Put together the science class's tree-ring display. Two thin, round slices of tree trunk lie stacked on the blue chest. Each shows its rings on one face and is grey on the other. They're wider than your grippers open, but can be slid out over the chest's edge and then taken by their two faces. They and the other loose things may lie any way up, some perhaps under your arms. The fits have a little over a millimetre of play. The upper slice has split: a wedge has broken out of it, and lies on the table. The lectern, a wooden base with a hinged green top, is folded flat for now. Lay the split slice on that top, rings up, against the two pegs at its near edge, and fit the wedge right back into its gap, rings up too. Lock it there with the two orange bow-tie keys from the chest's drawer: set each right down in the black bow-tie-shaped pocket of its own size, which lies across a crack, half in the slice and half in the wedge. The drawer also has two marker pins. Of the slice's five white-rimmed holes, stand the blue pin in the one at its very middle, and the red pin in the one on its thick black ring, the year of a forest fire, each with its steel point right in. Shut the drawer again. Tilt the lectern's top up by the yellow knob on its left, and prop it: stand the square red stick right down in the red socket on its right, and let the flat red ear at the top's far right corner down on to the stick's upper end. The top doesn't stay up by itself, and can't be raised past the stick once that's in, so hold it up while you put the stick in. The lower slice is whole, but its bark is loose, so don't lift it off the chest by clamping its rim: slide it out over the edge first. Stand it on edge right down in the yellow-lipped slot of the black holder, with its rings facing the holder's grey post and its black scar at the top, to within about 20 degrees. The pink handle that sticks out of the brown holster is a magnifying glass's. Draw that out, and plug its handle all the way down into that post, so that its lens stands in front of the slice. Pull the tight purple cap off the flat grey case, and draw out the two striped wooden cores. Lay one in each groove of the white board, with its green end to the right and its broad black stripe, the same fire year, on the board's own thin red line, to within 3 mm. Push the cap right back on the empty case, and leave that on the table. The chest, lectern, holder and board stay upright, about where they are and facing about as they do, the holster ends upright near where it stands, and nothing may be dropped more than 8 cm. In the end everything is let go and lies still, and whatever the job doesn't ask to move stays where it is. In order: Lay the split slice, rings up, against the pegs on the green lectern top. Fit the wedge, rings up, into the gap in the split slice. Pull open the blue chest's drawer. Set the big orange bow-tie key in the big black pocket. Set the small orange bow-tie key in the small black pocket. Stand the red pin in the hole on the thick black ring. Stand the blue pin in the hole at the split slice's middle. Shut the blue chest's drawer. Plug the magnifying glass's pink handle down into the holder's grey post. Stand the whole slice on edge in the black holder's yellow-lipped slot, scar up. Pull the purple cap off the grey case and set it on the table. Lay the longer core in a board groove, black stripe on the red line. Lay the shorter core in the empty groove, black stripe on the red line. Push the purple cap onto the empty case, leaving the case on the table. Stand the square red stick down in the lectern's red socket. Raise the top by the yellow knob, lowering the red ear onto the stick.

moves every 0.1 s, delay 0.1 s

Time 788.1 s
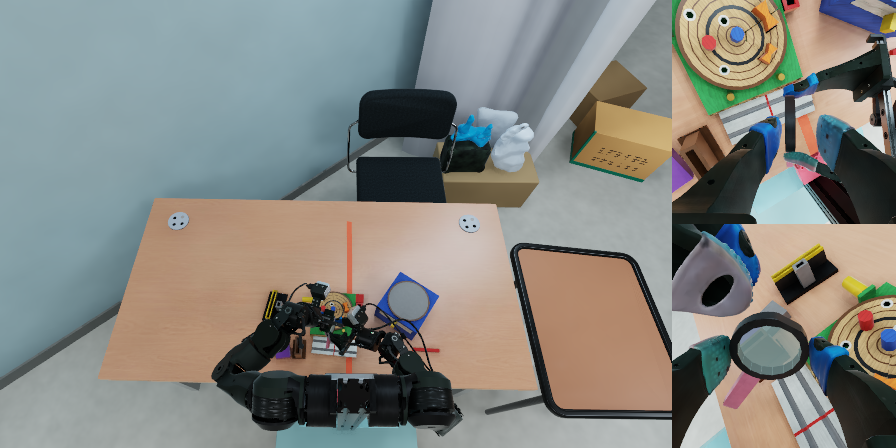C559 R493792331413533537549543576048e565762267 L495783334542588522587467463021e434751287

L498502498
L498502499
L499502499
hold
hold
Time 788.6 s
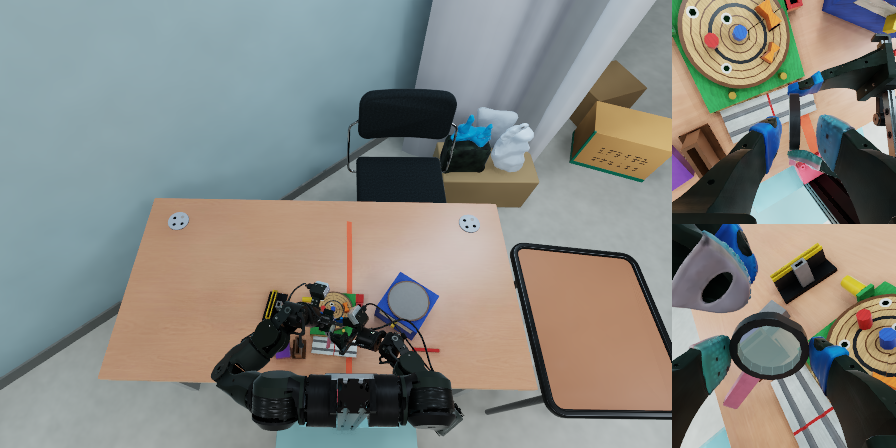C559 R493793331413533537549543576048e566762267 L494783334542588522588467464021e434751287

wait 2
L502506499
L504510499
L504510499
L505509498499501499500
L504508498
L504507499
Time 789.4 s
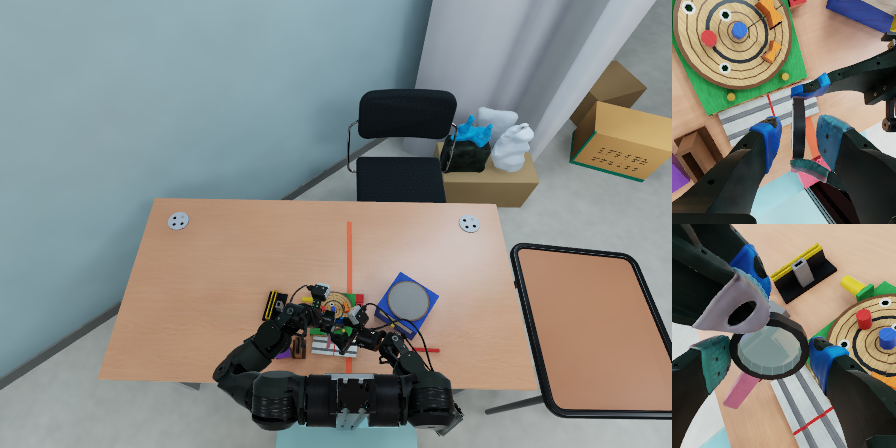C559 R494793331413533537549543576048e566762267 L495787334541588521588467465021e435752287

L504507500
L505506501e500499502
L504505501e500499502
L502502499
L500499502
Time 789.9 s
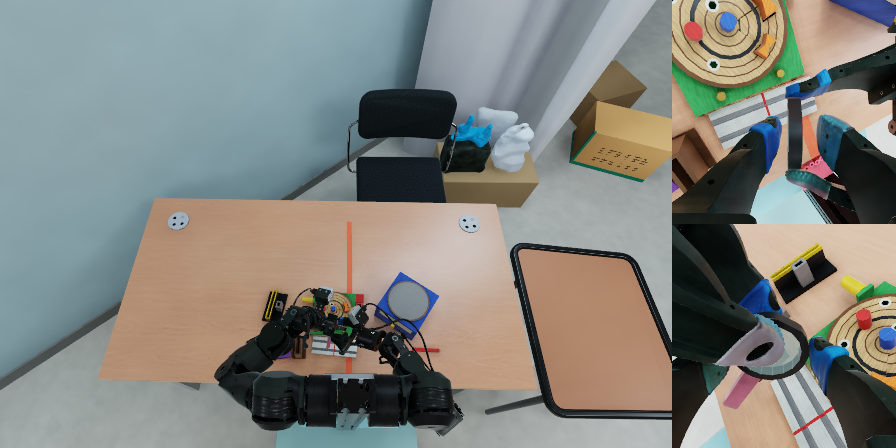C559 R494793331413533537549543576048e566762267 L497791332542589519587466465021e435753287

L501498502501500499479
L501499501501501499479
L501499501501501499492
L501498501501500499494
L501498501501500500494
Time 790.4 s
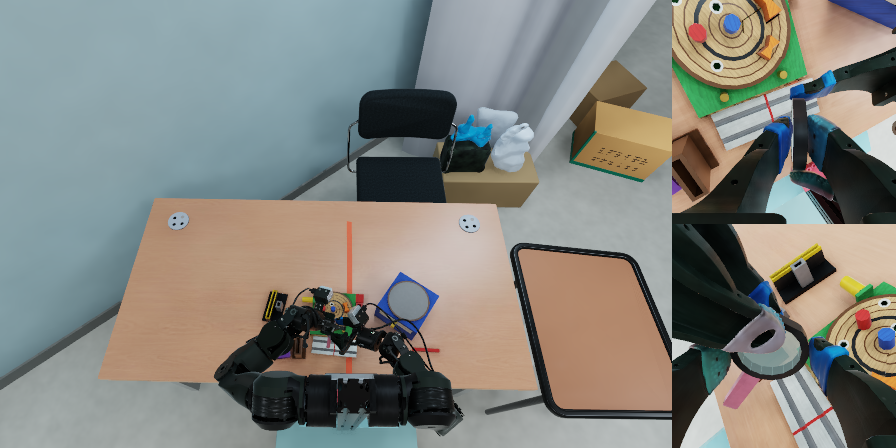C559 R494792331414533537549543576048e566762267 L496791333542589520587467465007e435753287

L501499501500500500494
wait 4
R500500500500500500514
R500500500500500500509
R513495496500501500506
R526490491499502499500
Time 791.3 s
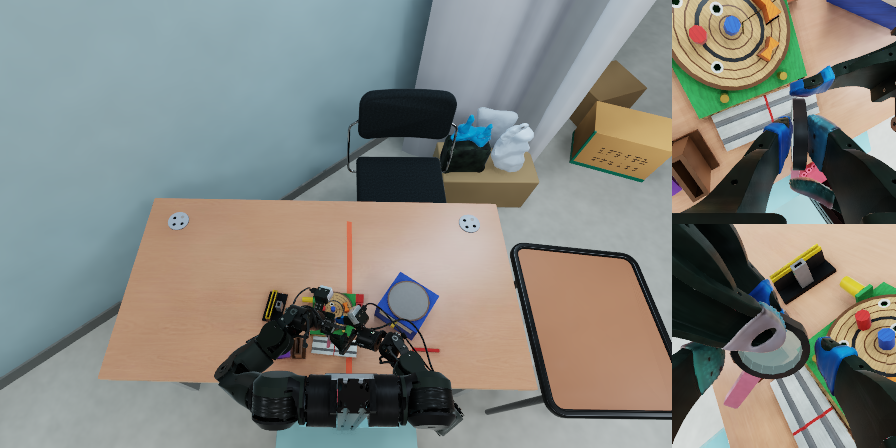C559 R494792331413533538549543576056e567762266 L496791333542589520587467465007e435753287

R538495488496510491536e529482477
R542501487493518485536e525480470
R540502492491522483523
R539502499491523483506
R539500512492523483500 L487500506508497500494
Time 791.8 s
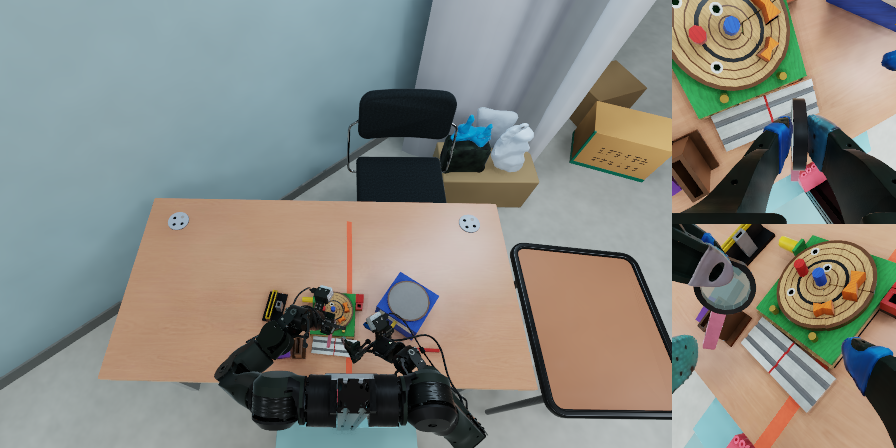C559 R513792327435555553576538553091e575755257 L496791333542589520587467465007e435752286

R539500521491523483500 L475500512516495500494
R539500526492524483500 L460502516522492501494
R537499528493524483500 L456502518527491501494
R537501533492523483500 L452504518528490502494
R537501539491523484500 L452505517527491501494
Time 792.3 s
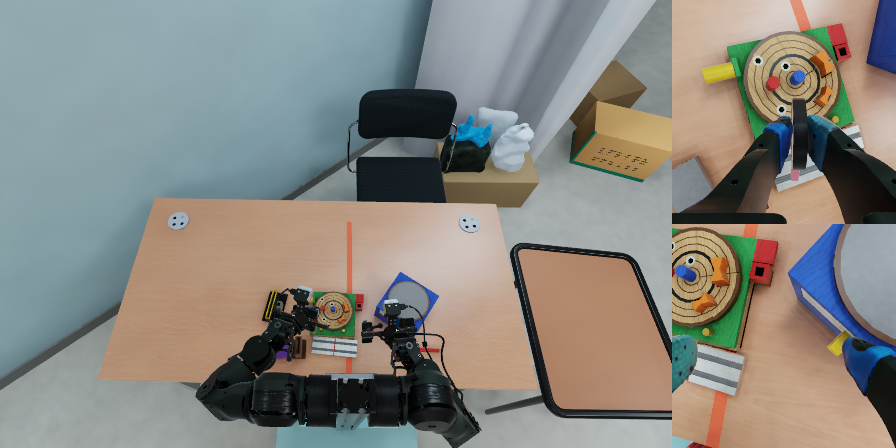C559 R535795337483579559599513511091e572758262 L482789343538573557592479466007e427748274

R537500547492522484500e473512551 L451506518526490501494
R534500551493520485500e466508553 L450506519526489501494
R521509538495514491500 L451504520527489501494
R515516525498509494500 L451504520528489501494
R508513509498505497500 L463513514520492501494
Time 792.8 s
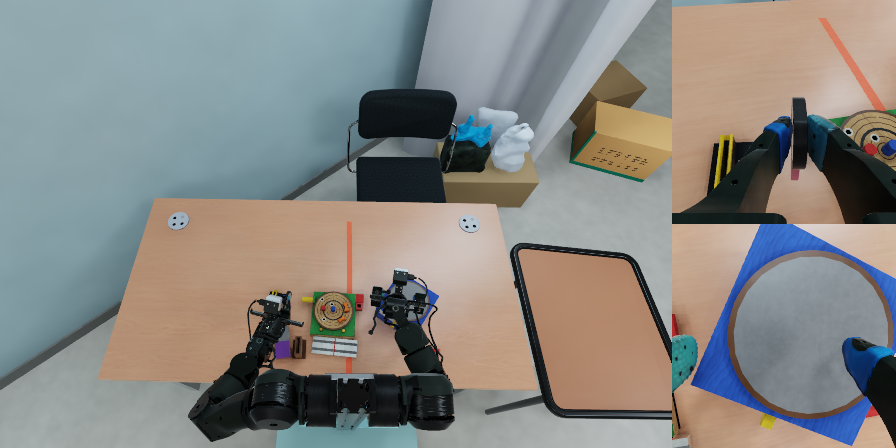C559 R550797357521585549597489479091e562762283 L458789354525532591597495475007e427746264

R503505502e484504499 L475524507511495501494
R500499502e486504497 L488514505505498501494
R498501499 L496507501
R501502498 Le503503498
R501501499 Le503503498
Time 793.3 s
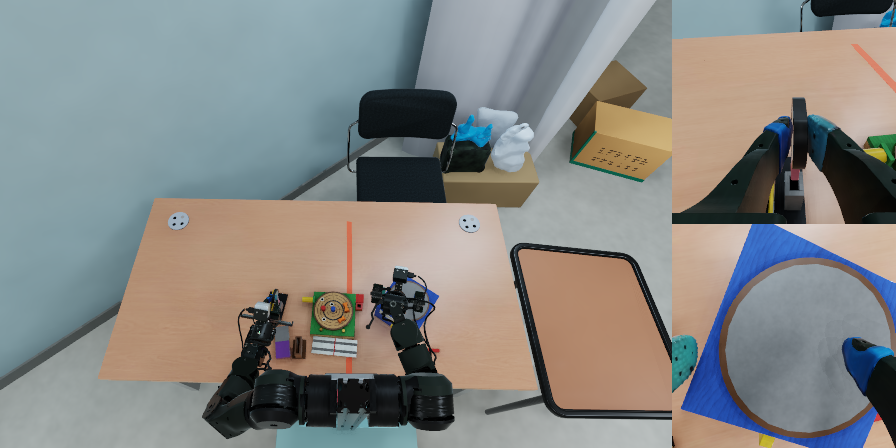C559 R551799359524585548596487476091e557763285 L450795357519518597598499481007e432753265

hold
hold
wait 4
L499501497499499500494
L498503495498498501494
L499503495
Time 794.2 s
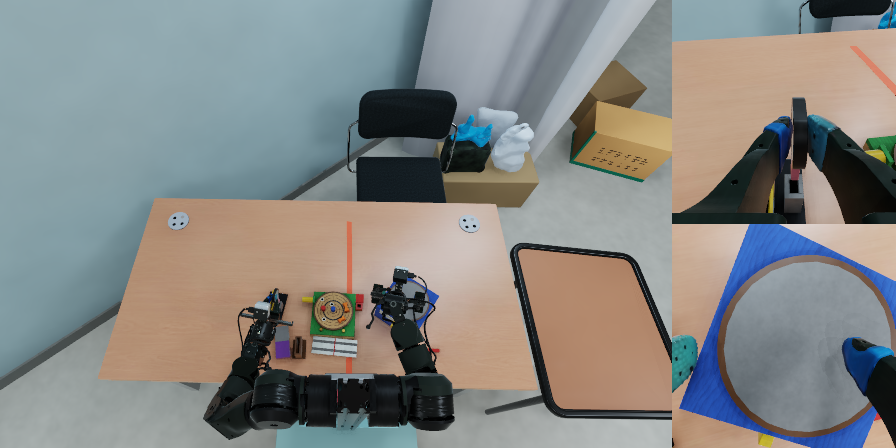C559 R551799359523585547596487476091e557763285 L450795357518518597598499482007e433753264

L499500498
hold
hold
hold
hold
hold
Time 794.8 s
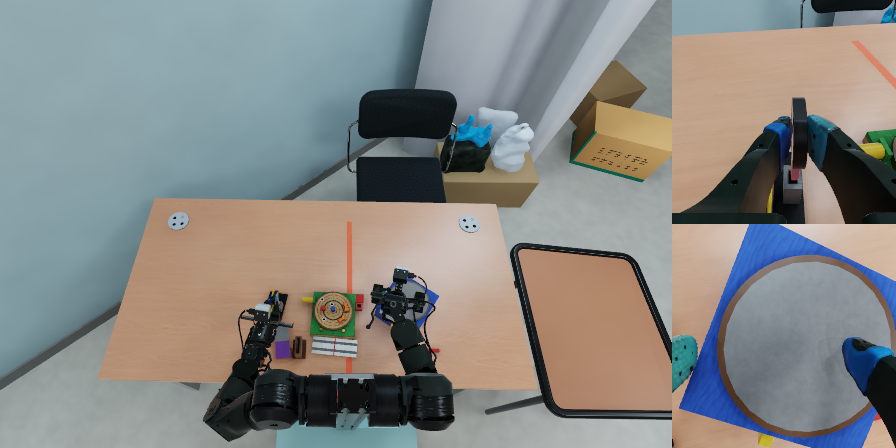C559 R551799359524585547596487476091e557763285 L450795356518520596598499482007e433753264

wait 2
L500502502
L501503503
L502503502
L502502501
L502501501
L502501500
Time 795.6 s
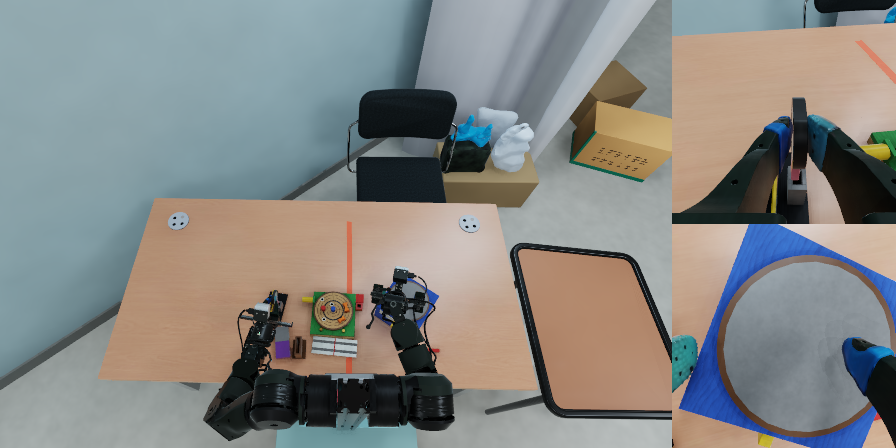C559 R551799359524585547596487476091e557763285 L449796356516520597599500483007e433753264

L502501500
L502501500
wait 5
L501503500
L502505500
L502505500
L501503500
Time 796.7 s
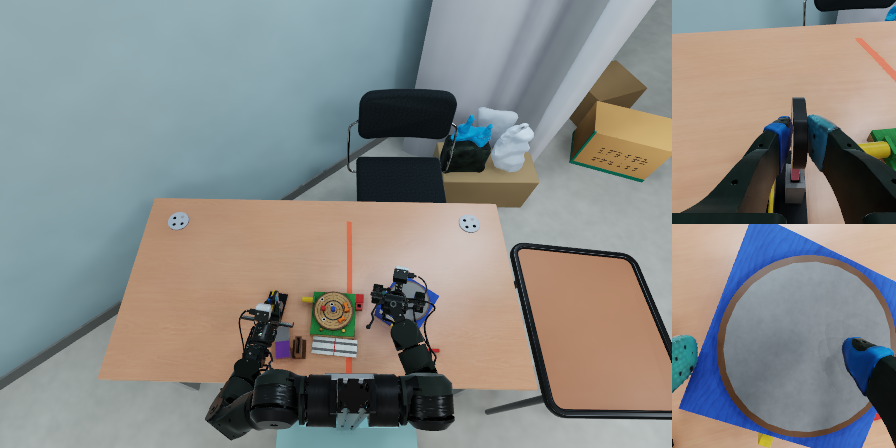C559 R551799359524585547596487476091e557763285 L449797356516520597599500483007e434754264

L500502500
L501502500
L501502500
L501501500
hold
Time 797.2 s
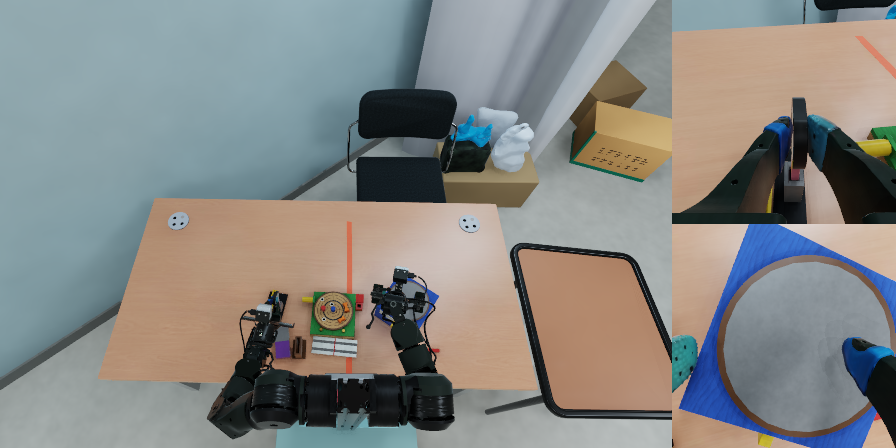C559 R551799359524585547596487476091e557763284 L450798356516520597599500483007e435755265

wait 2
R502508497499499500500 L500506500
R504516494498499500500 L500512500
R511513493 L500517499
R517504495 L500517499
R522501494e503501490 L499517500499501500514
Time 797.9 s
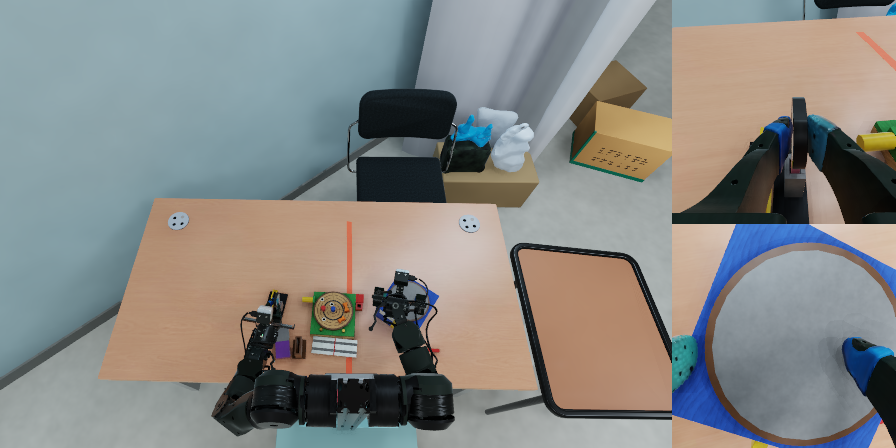C559 R553802358522586547597487478091e558763283 L450803357517519597599500483007e437756267

R521500493e501502490 L499518499499501500512
R519501493 L499511499499500500508
R518501494 L500506499
R514500496 L497492495
R507501497 L496485492
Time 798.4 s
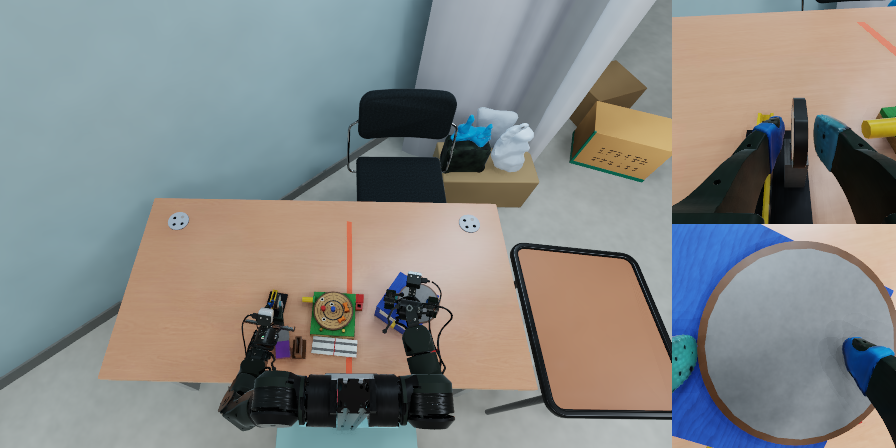C559 R562802356522586546597487478092e560764279 L450807356518520596598499482018e439758269

L495482491500499501500
L496490494
R498493500 L498484492
R495486501 L497477489
R496488503 L497482492
